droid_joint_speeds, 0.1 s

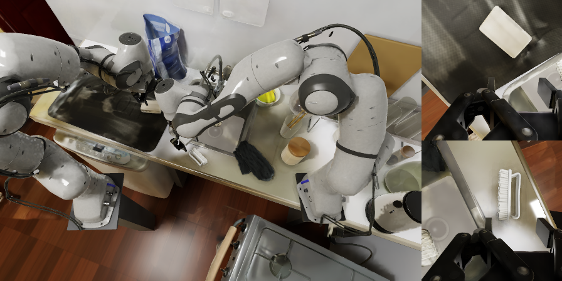R joints 42 32 31 -107 -10 121 33, 174 74 92, -19 -18 -97, -69 73 0, 63. L joints -38 -7 5 -148 1 141 113, 367 240 152, 0 0 -100, 55 -84 0, 62. Camera -245 -2 1070, 41 -1 -91, -2 -100 0

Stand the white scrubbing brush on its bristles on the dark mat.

[0.05, 0.10, -0.06, -0.13, -0.06, 0.23, 0.04, 0.29, 0.00, 0.01, 0.00, 0.00, 0.00, 0.00, 0.00, 0.31]
